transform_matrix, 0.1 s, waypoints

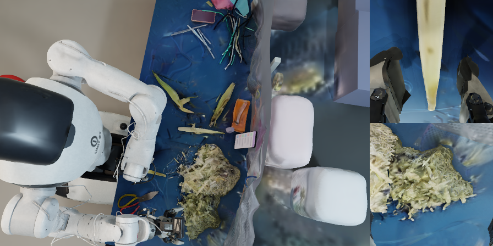R 455 -244 221, 82 12 -57, 14 -99 -1, 120. L 228 -55 18, 1 0 -100, 8 100 0, 51. Camera 428 -72 1315, -3 22 -98, 99 16 0
right matrix: 0.561 0.139 0.816 0.455 0.068 -0.990 0.122 -0.244 0.825 -0.013 -0.565 0.221; gripper: 0.120
left matrix: -0.996 0.084 0.007 0.228 0.084 0.996 -0.004 -0.055 -0.007 -0.003 -1.000 0.018; gripper: 0.051

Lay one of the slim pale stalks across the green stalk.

left matrix: -0.997 0.079 0.000 0.228 0.079 0.997 -0.006 -0.055 -0.001 -0.006 -1.000 0.012
